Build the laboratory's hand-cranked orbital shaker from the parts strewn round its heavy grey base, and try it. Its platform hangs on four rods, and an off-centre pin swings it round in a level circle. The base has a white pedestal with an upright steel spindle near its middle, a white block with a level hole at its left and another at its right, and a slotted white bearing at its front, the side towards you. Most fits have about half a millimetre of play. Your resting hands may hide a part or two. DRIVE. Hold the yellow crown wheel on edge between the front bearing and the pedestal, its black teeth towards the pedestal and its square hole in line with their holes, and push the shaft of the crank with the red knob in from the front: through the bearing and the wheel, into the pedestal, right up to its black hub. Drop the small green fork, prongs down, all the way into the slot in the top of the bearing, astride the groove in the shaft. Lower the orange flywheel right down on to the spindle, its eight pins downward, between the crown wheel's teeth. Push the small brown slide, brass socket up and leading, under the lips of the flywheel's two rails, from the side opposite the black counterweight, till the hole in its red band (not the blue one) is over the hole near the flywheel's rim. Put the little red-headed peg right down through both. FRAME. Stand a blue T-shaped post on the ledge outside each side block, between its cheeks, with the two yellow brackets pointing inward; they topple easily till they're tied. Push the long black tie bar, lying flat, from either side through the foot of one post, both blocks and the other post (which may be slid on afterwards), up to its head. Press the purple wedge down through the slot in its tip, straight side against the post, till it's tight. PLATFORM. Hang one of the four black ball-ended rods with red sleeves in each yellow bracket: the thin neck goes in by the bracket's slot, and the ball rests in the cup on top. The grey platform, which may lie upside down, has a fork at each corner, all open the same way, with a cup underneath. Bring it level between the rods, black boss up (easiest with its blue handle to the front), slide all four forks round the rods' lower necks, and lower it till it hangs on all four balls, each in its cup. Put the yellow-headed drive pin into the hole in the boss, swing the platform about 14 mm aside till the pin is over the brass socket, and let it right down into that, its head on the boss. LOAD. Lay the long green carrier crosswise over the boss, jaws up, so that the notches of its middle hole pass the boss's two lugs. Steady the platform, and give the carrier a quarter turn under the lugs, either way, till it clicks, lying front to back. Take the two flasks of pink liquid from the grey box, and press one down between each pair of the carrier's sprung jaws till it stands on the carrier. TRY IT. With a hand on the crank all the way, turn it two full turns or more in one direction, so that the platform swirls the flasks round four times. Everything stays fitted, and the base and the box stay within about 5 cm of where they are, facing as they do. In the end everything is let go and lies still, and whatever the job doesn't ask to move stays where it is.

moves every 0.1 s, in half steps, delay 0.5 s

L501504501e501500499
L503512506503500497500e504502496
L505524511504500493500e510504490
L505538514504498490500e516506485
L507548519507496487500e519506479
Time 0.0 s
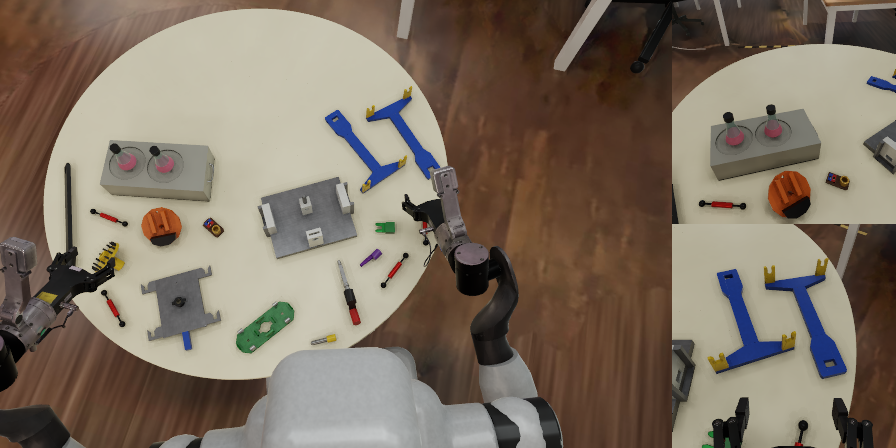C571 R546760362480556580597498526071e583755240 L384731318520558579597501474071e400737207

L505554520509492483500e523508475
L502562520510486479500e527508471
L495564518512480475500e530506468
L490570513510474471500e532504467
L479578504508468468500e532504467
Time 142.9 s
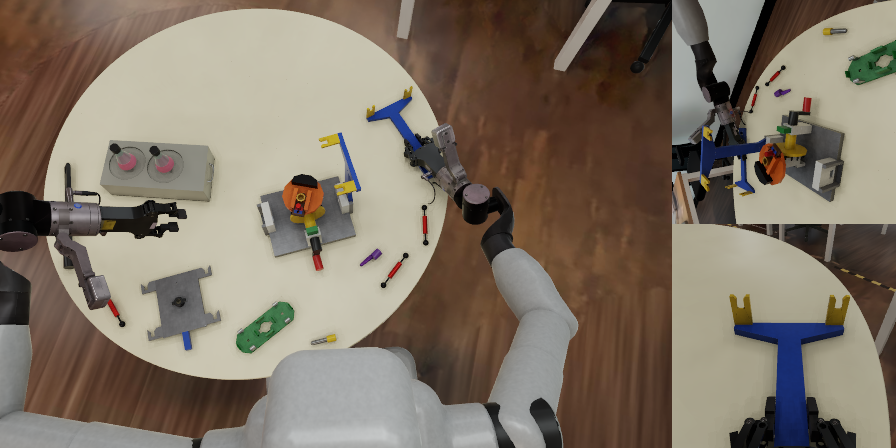C571 R545791412453534582587501550026e592732288 L425726334575563520444577469037e376695243

R497494500
R497496500
R499496501
hold
hold
R494478503504498501490e504494501
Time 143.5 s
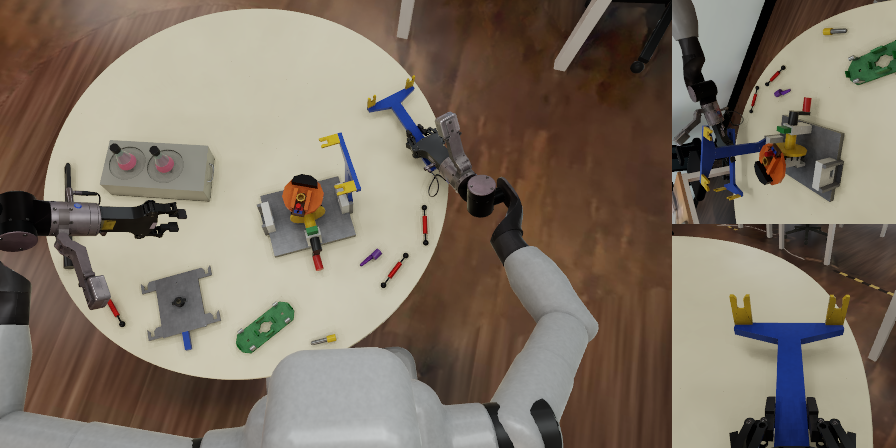C571 R545780412453534581587500550026e598729286 L425726334575563520444577469037e376695243

R476422507511490503490e518478505
R455348505524478505490e534456509
R435286490535466508490e547436508
R424258462541460508490e555422503
R419252425541456505490e560414493
R422266390540452504490e560412481
R429292366535454502490e556416471
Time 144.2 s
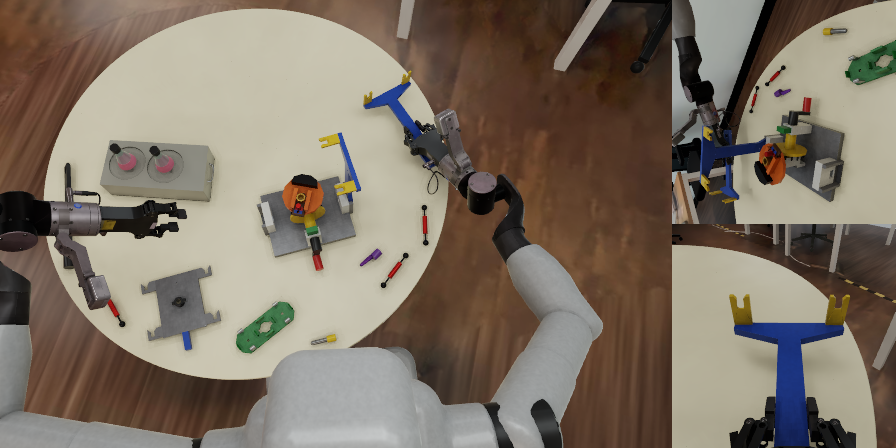C571 R542771412449530580584499554026e601726286 L425726334575563520444577469037e376695243

R442332356530458502490e550426466
R453370362524464499490e542438463
R468410386518474499490e530454468
R483444428511484500490e517474478
R494478470504492499490e507490490
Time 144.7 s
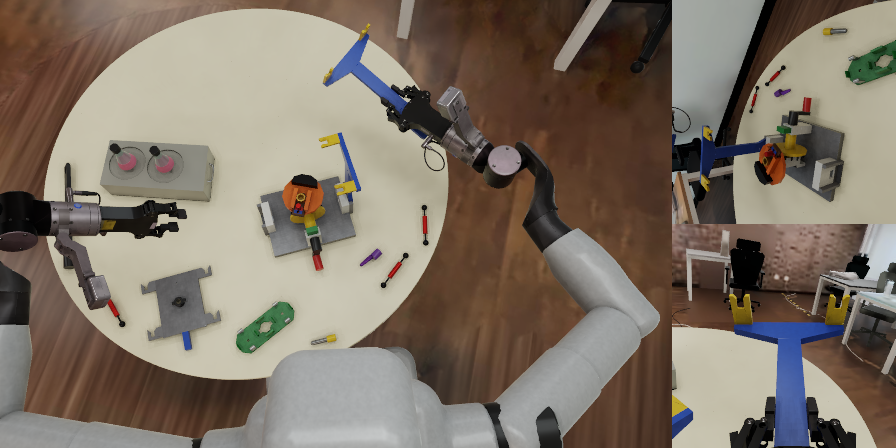C571 R521710391418501558556480580026e615707284 L425726334575563520444577469037e376695243

R499492493
R500496500
R500496500
R500496500
hold
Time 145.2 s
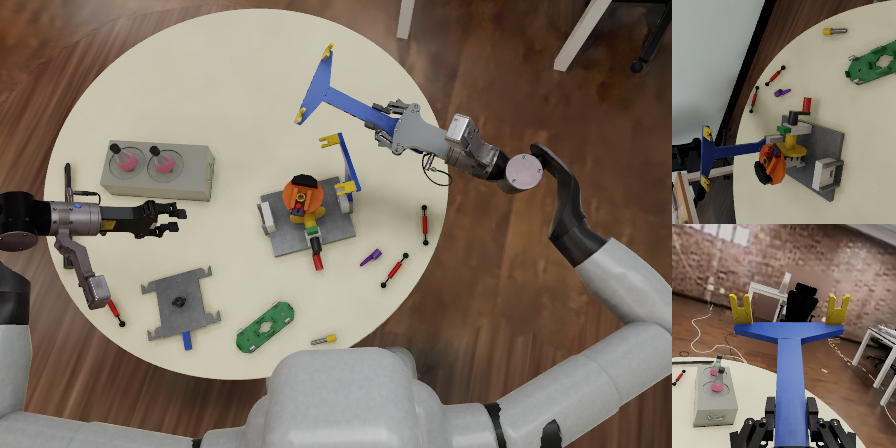C571 R513691368408495540539470587026e622696278 L425726334575563520444577469037e376695243

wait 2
R485504495496500507490e496506504
R445526483481498518490e485518520
R393560461461494529490e470538538
R357592438443490536490e452556549
R343614418429492538490e442568550
R348628399422494531490e435574543
R364626387425494523490e437572533
R395604393436494514490e447560520
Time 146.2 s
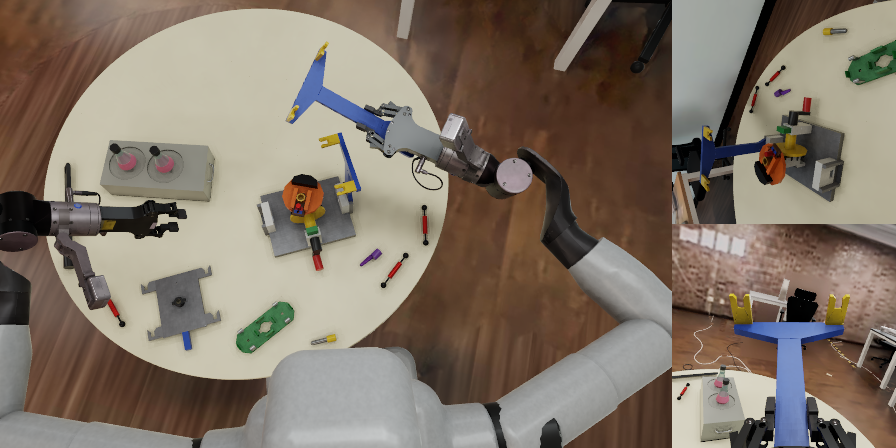C571 R507693367409491541542481589026e620698280 L425726334575563520444577469037e376695243

R434566422459496506490e466538511
R472526463483498502490e484518504
R492504489
R497500497
hold
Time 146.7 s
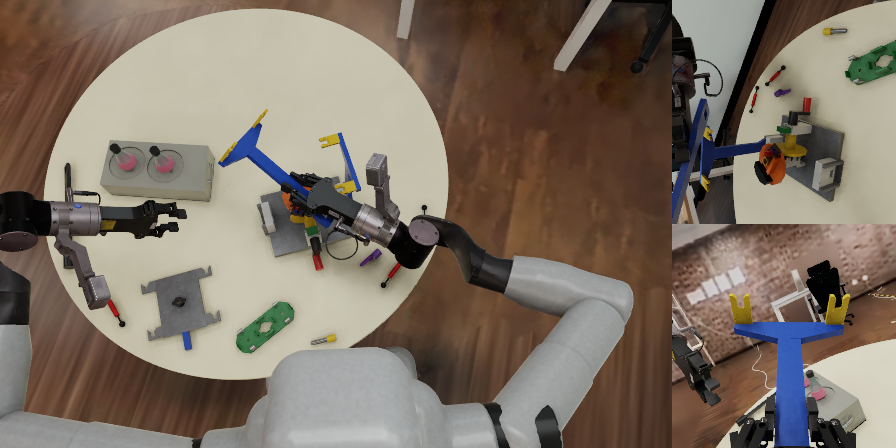C571 R473720347411493545537546581026e607713290 L425726334575563520444577469037e376695243

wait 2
R479520493
R459542486
R464542485
R466540488
R465538492
R463540488
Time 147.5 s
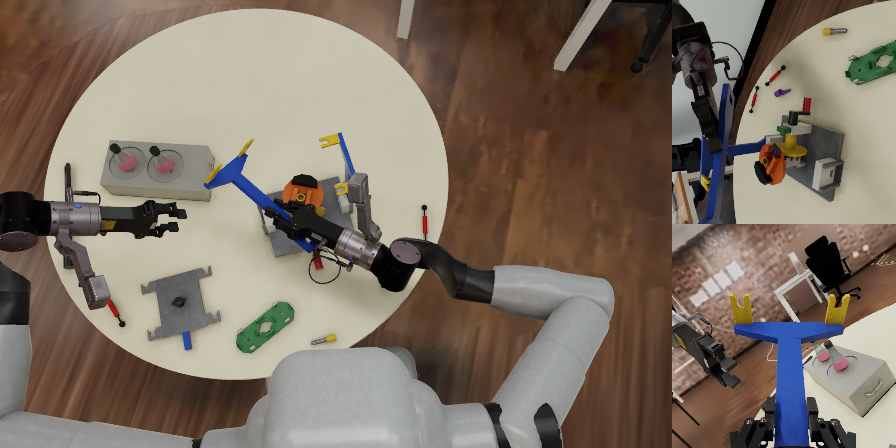C571 R466727341411496545535556575026e601719292 L425726334575563520444577469037e376695243

R479524493
R483520494
R483520494
R482522493
R486518494
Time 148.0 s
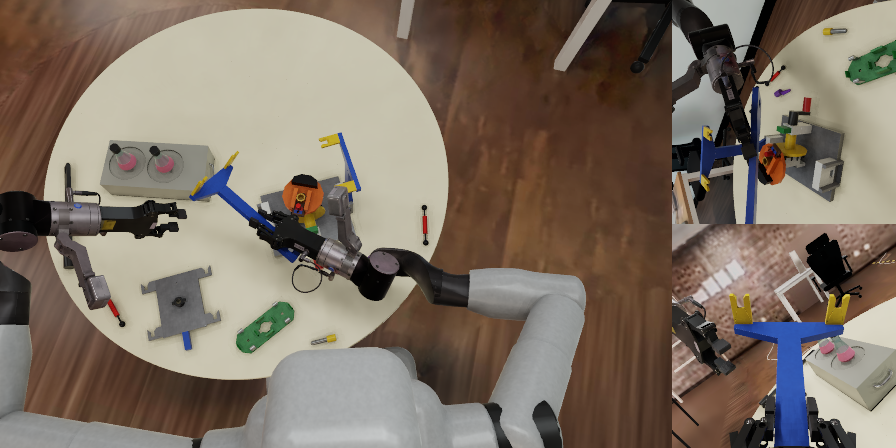C571 R458736338410496544535556575026e594724294 L425726334575563520444577469037e376695243

R487516496
R489514494
R490514496
R490512496
R492510497
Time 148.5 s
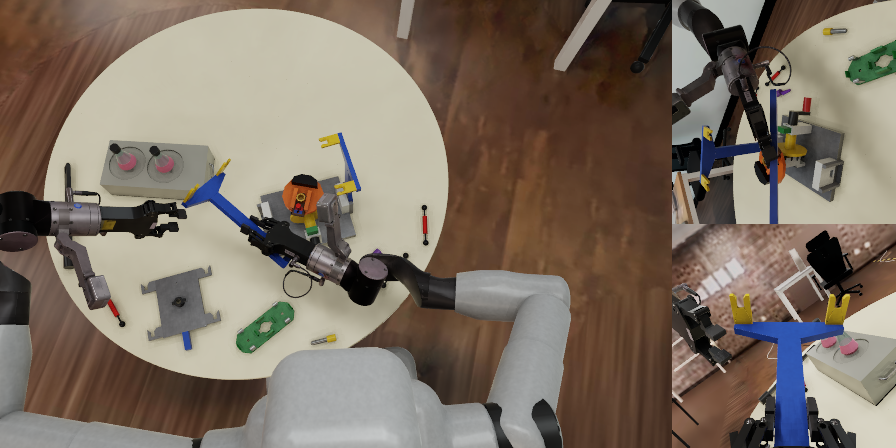C571 R453740337410496544535557575026e590727294 L425726334575563520444577469037e376695243

R494506497
R499504499
hold
hold
L514512503e503510506
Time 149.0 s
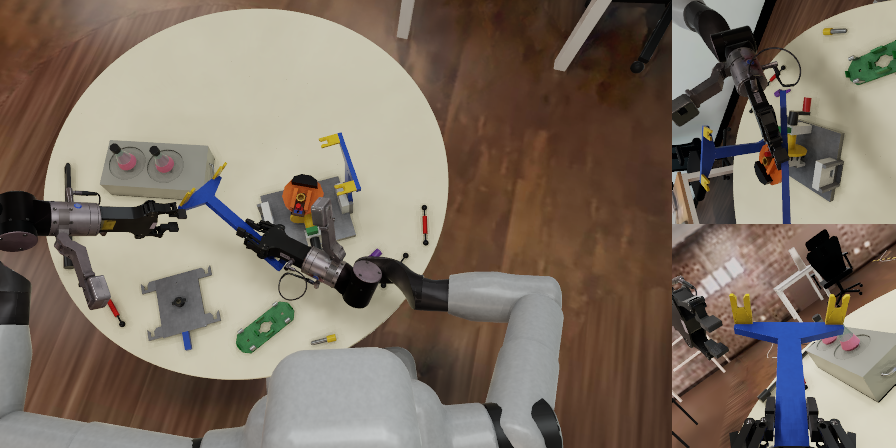C571 R451743336410496544535557575026e587729294 L425726334575563520444577469037e376695243

L544536511499502501500e507534516
L569552514e514556523
L562544513500500497500e514552514
L532520505e507528504
L510502499
L503498500
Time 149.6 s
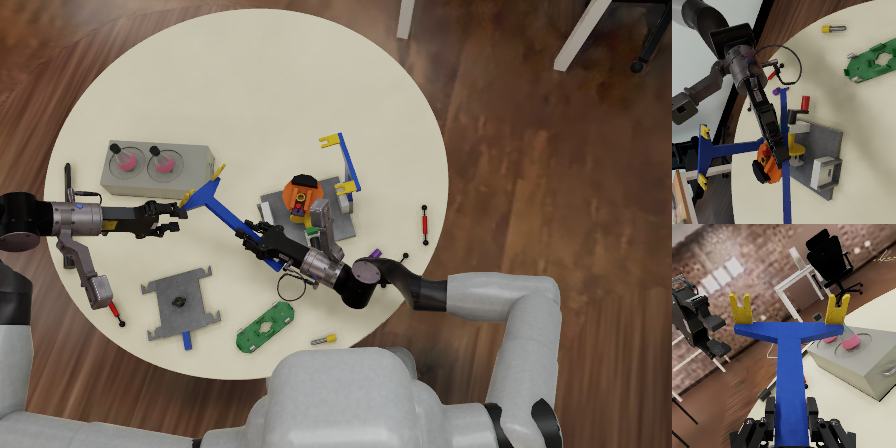C571 R450744336410497544535556575026e586729294 L427730335574564520443576468037e377697244

hold
hold
hold
hold
hold
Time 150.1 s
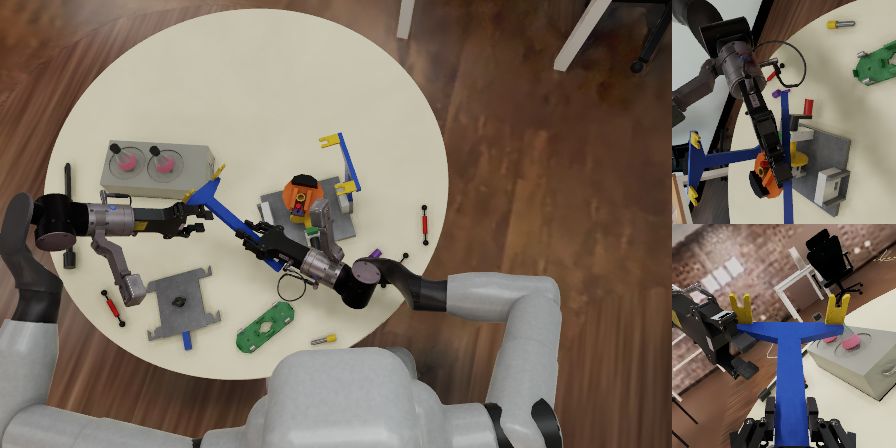C571 R450744336410497544535556575026e586729294 L435735337575563520444577468037e379704246

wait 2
L510506502500502500486
L518514505500502500486
L525518506500500500490
L524516505
L521514505e501496507
L518514505e500492508
L514514503
L513510502
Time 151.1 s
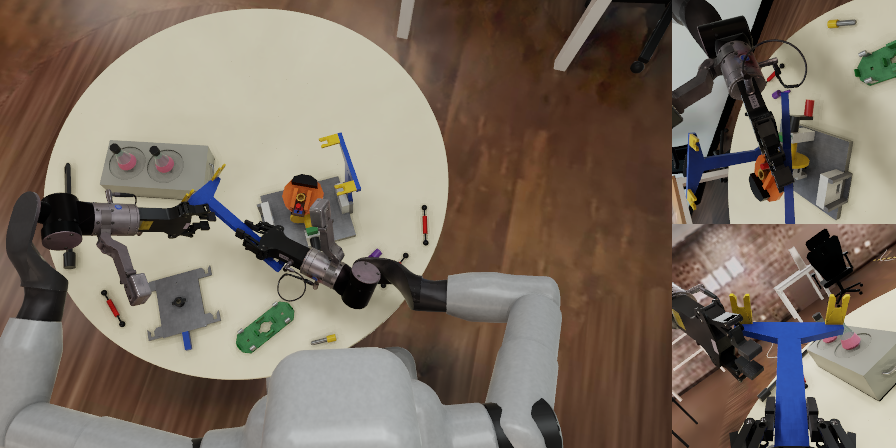C571 R450744336410497544535556575026e586729294 L438738338575563520444577468024e379705247

L514510500
L511510500
L510508502
L510508502
L508508500
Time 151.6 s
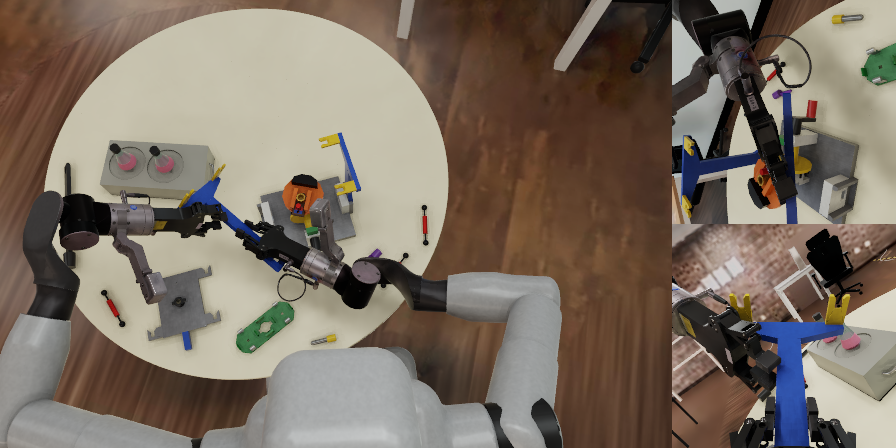C571 R450744336410497544535556575026e586729294 L442740339575563521444577468023e379706248

L508508500
L507506502
L507506502
L507506502499502499500
L507506502
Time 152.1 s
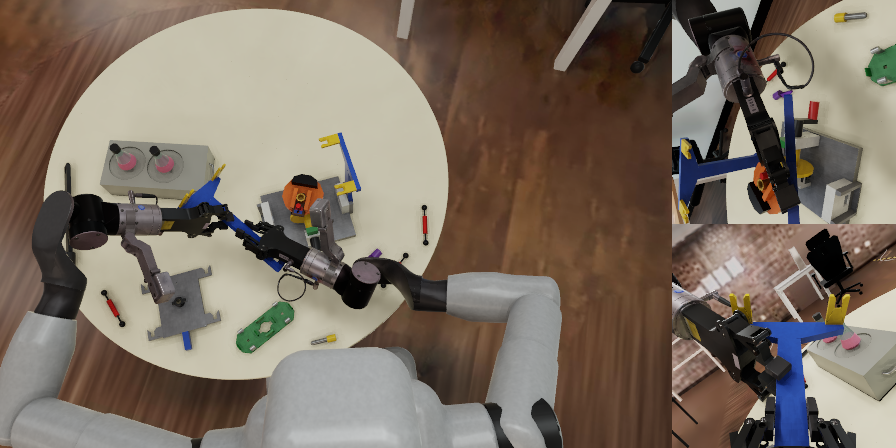C571 R450744336410497544535556575026e586729294 L444742339575563520444577468023e380707249

L504506501
L504506501
L506508500
L507508502
L507508502
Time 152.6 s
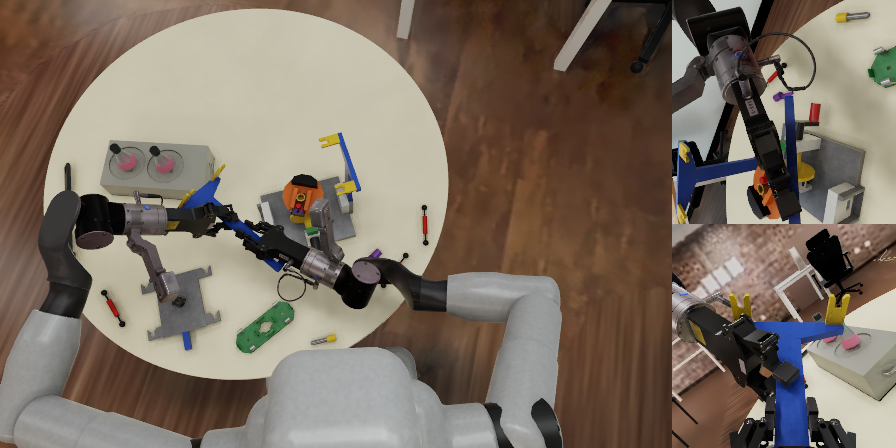C571 R450744336410497544535556575026e586729294 L446744340576563519444577468023e381708250

L508508500
L504506499
hold
hold
hold
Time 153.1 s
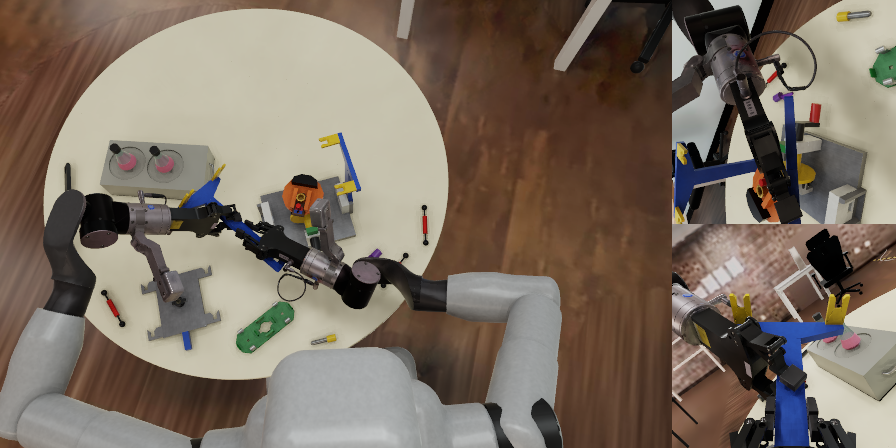C571 R450744336410497544535556575026e586729294 L448745340575563520444577469023e381709251

hold
L500502500499500501477
L500502500499500501477
L501500501500500500488
L500500500500500500491
L500500500500500500491
L500498500500500500491
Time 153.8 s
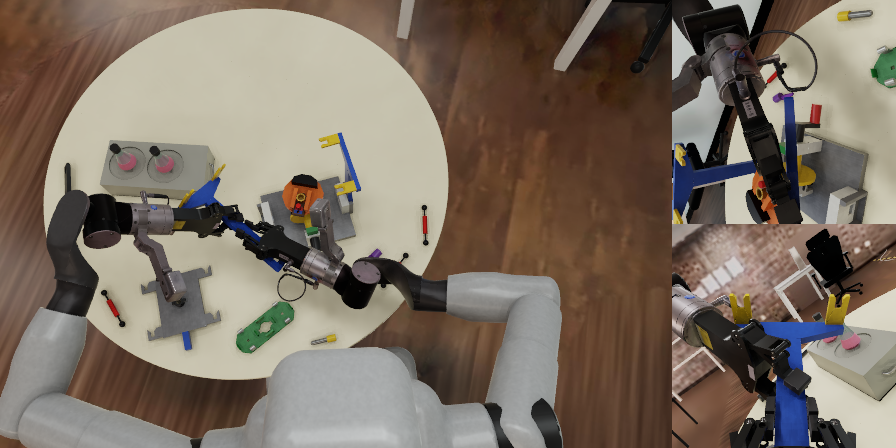C571 R450744336410497544535556575026e586729294 L448746340575563519444577468018e381710251

hold
hold
hold
hold
R500500500500498500514
R500500500500498500512
R500500500500500500510
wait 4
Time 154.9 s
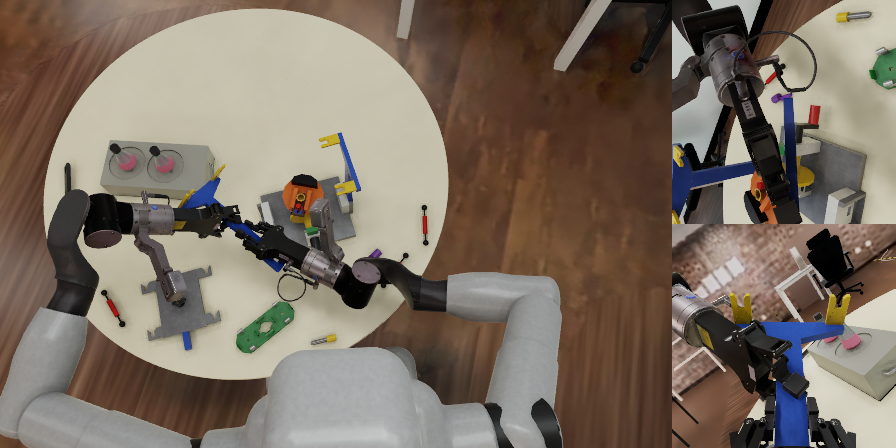C571 R450744335410496544534556575030e586729294 L448746340575563519444576468010e381709251

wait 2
R516500493
R529502486
R533504485
R527506485
R521504488
R517504489
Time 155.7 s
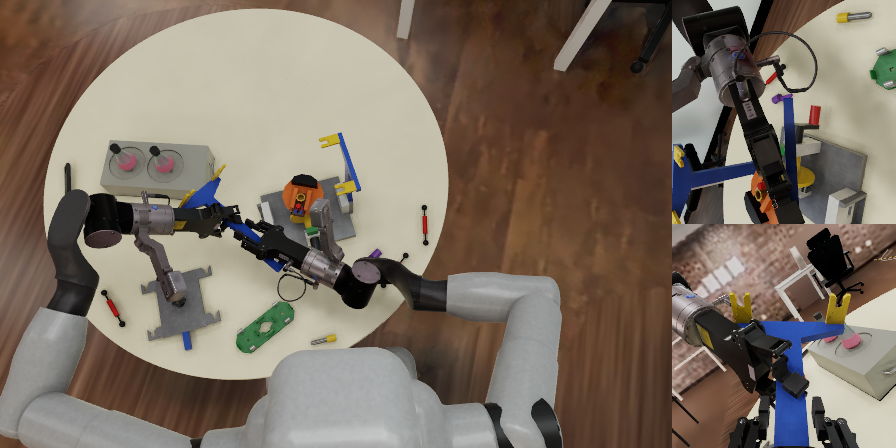C571 R451743335410496544534556575036e587729294 L448746340575563519444576468010e381709251

R514502489
R514504489
R514504492
R514504492
R509502495
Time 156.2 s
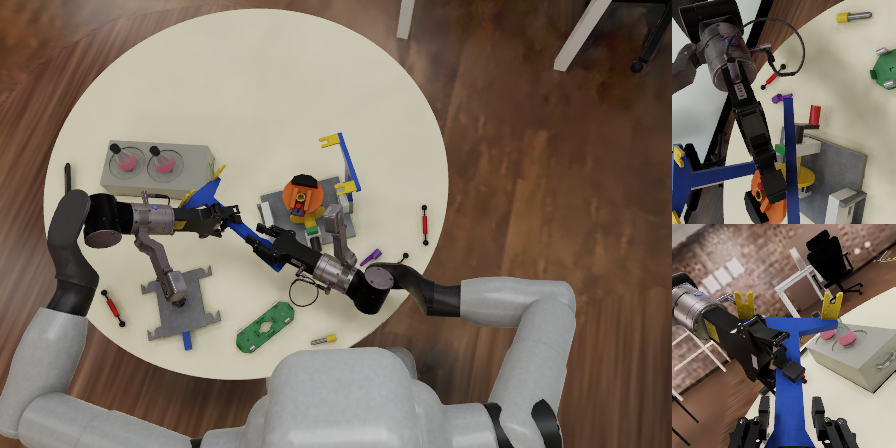C571 R457744333410496544535556575036e593728292 L448746340575563519444576468010e381709251

R503502494
R500502497
hold
R501504499
R501504499
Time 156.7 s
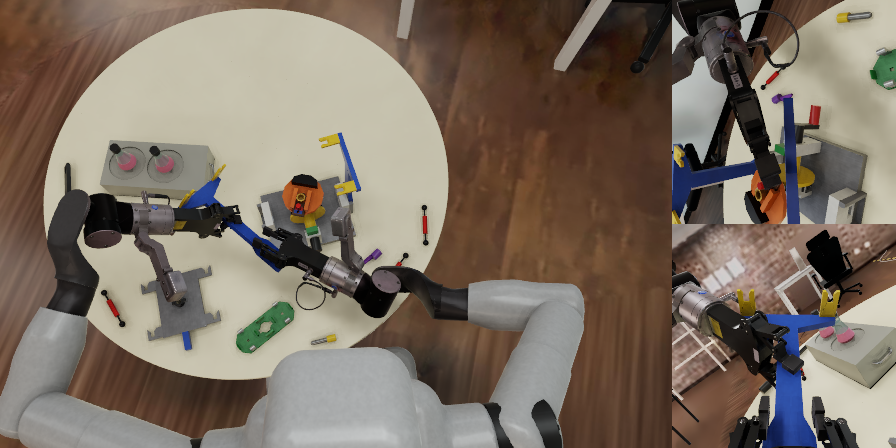C571 R460744331410496544535556575036e596727290 L448746340575563519444576468010e381709251

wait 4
R516502496e512502489
R553506485497502503500e545502460
R593508469497504506500e578498425
R618510453e597484399
R620508440499502499500e597466396
R597504440500498494500e578456411
R560500456e548464443
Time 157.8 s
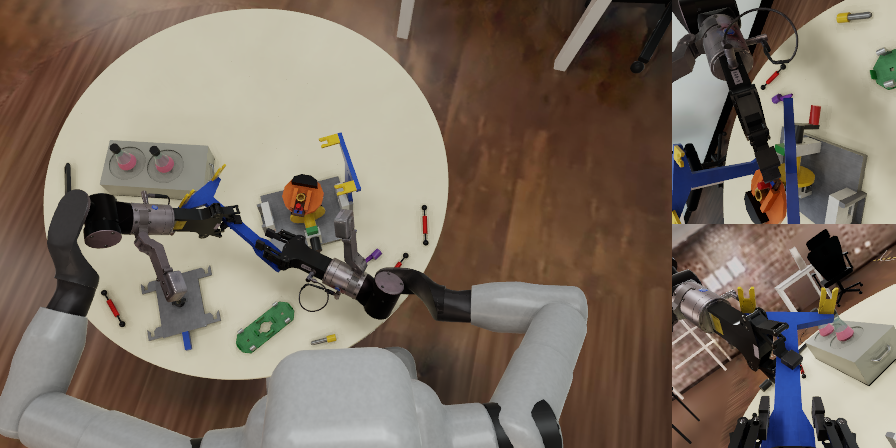C571 R463744330410496544534557575036e599726287 L448746340575563519444576468010e381709251

R524500479e520484475
R504498493
R499496499
R499496499
R499496499
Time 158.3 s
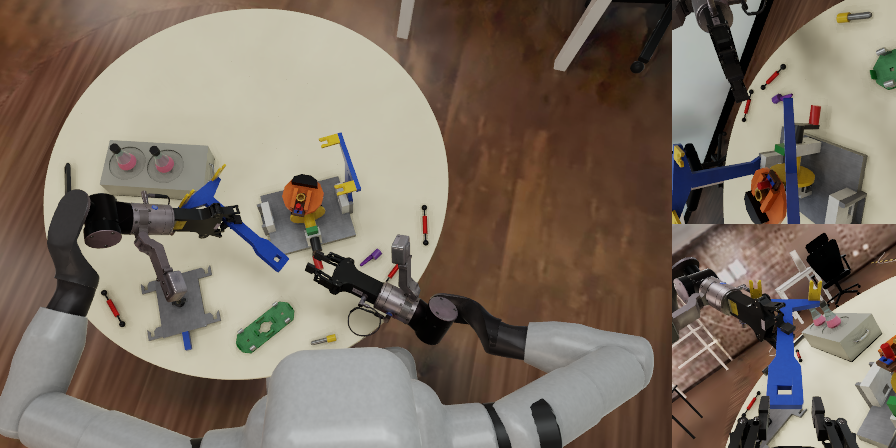C571 R488745318410496544534556575036e618721268 L448746340575563519444576468010e381709251

hold
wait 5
L503504500500500503491e500498500
L507512499500500511491e499492504
L516524496500502523491e498484510
L520532495502502531491e498476516
